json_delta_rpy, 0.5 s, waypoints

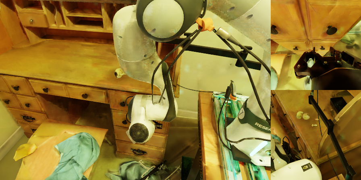R 357 -178 -173, 0 -75 -66, -100 -3 3, 63. Camera 282 418 509, 20 -77 -61, -97 -25 0

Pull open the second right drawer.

{"arm": {"position": {"x": -20.2, "y": -14.1, "z": -62.7}, "rotation": {"roll": -1.2, "pitch": -1.8, "yaw": 0.7}}}
